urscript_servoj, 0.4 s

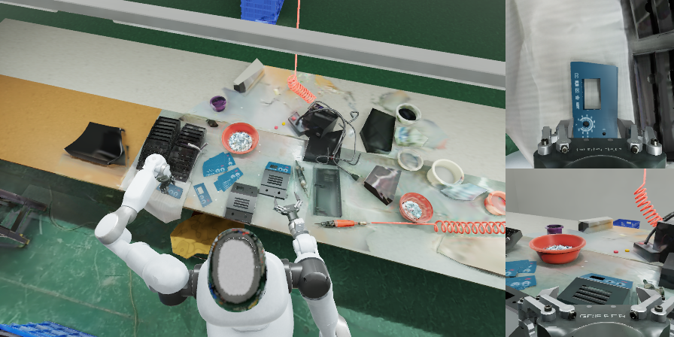R joints -105 72 31 128 12 -14 -1, 422 -215 154, 95 16 -27, 17 -98 2, 102. L joints 9 -36 39 -69 -159 11 -78, 538 407 32, 3 5 -100, 89 -46 0, 60. Camera -82 -32 1408, 47 -2 -88, -6 -100 -1
servoj([-1.8306, 1.2505, 0.5386, 2.2296, 0.2133, -0.2509, -0.0258]) # right
rq_move(0) # right
servoj([0.1655, -0.6259, 0.6830, -1.2044, -2.7825, 0.1846, -1.3543]) # left
rq_move(103) # left

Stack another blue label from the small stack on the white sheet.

servoj([0.1953, -0.6432, 0.6334, -1.1869, -2.7564, 0.1915, -1.3688]) # left
rq_move(117) # left
